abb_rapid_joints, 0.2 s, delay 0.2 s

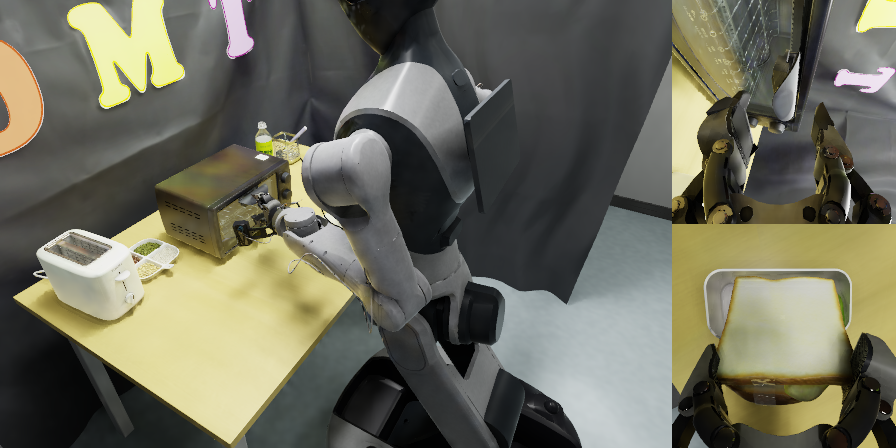R joints -107 -23 71 -134 -61 -12 39, 253 -161 86, 36 48 -80, 89 -43 13, 108. L joints 104 -97 -67 -111 10 12 -3, 421 18 177, 91 -36 -20, 21 0 98, 50. Camera -331 814 872, 43 -69 -58, -85 -52 0
T_ROB_R: MoveAbsJ [-107.2,-23.4,70.8,-134.2,-60.9,-11.7,39.3], vmax, fine, tool0;
T_ROB_R: g_MoveTo 107.9;
T_ROB_L: MoveAbsJ [104.2,-97.1,-67.4,-110.8,9.9,11.6,-3.2], vmax, fine, tool0;
T_ROB_L: g_MoveTo 50.4;

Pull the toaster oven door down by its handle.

T_ROB_R: MoveAbsJ [-115.1,-17.1,78.6,-133.4,-58.2,-11.2,33.4], vmax, fine, tool0;
T_ROB_R: g_MoveTo 101.1;
T_ROB_L: g_MoveTo 49.9;
